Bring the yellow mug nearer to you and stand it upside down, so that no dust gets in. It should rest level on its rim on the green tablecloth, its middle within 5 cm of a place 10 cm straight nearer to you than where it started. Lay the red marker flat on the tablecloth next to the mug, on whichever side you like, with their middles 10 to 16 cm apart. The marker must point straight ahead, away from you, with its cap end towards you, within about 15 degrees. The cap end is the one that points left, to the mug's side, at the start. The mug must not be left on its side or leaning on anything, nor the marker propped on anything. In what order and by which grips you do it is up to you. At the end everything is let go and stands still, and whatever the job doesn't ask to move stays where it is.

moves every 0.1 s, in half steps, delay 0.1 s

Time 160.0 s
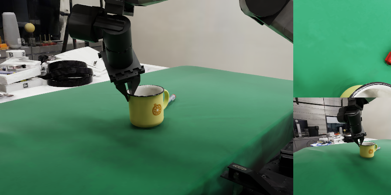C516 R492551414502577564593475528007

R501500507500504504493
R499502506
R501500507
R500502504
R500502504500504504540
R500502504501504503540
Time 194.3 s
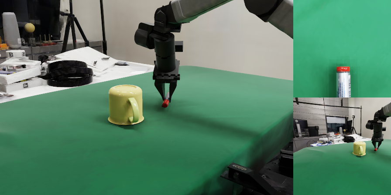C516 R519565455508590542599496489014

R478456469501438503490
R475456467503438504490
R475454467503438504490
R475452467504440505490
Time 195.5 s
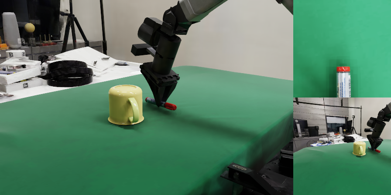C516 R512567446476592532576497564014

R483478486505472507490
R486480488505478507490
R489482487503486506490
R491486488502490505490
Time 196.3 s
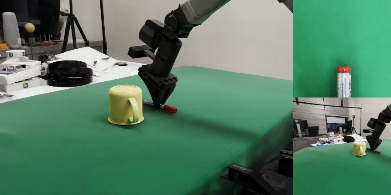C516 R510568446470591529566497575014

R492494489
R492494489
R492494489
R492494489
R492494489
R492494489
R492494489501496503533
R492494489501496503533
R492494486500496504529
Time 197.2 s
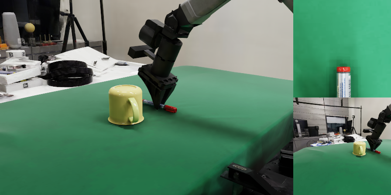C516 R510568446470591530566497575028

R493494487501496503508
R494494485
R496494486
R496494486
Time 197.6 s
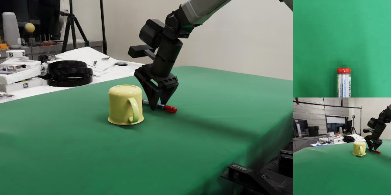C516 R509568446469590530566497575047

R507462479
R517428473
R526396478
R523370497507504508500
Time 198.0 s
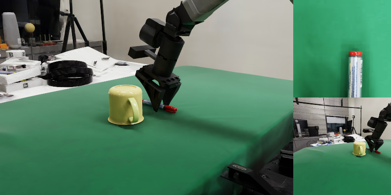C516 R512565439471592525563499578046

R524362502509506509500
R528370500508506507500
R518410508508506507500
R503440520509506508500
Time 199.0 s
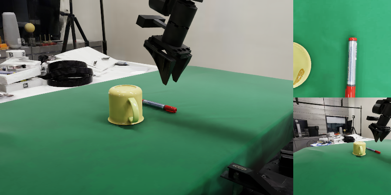C516 R517546435469592526563499578046

R498478515505504503500
R504488509
R508498507
R506504506
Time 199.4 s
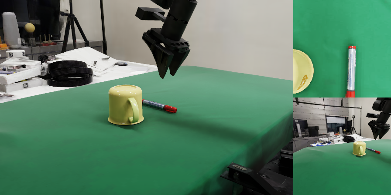C516 R515542436466590528563499578046

R504504505
R503504504
R501506503
R502506501
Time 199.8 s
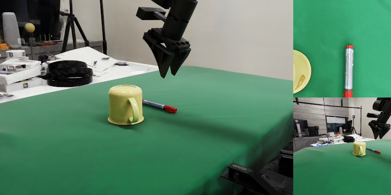C516 R516541437467590529564498577046

R500506500
R500506500
R500506500
R500506500
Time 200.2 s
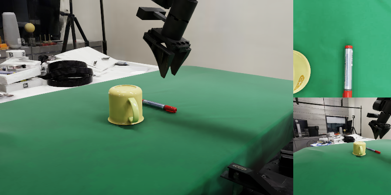C516 R516541437467590529564498577046

R500506500
R500506500
R500506500
R500506500
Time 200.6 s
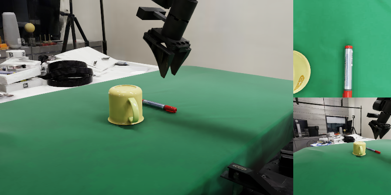C516 R516541437467590529564498577046

R501506498
R499506497
R501506498
R501506498
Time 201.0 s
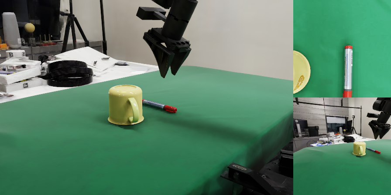C516 R516541437467590529564498577046

R501506498
R501506498
R501506498
R501504498
R501504498
R501504498
R501506498
done
